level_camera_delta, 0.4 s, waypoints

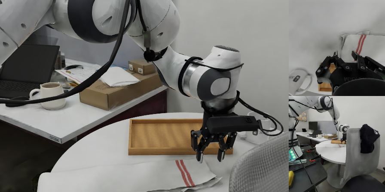R 197 527 828, -6 100 0, -98 -6 -20, 57. Camera 573, 0 36 93, 100 0 0

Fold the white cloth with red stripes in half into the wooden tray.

R500533485499503500500
